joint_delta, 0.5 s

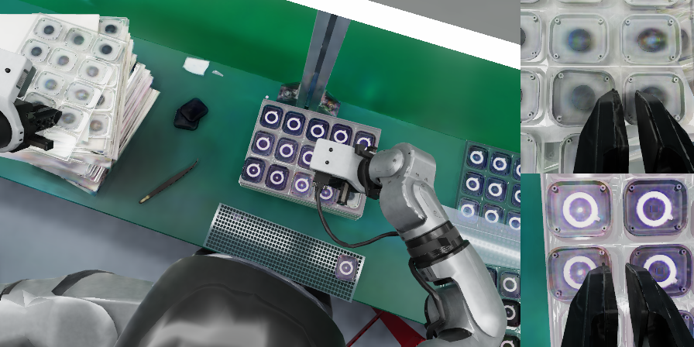R joints -59 -34 53 5 3 39 66, 280 -30 59, -6 41 -91, 99 14 0, 10. L joints 64 73 83 -15 -81 68 -15, 163 380 184, 54 6 -84, 11 -99 0, 10. Camera 102 20 720, 20 9 -98, 43 -90 0

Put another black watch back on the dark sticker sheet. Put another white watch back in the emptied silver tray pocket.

R507507503517500482496499 L500500500500500500500498
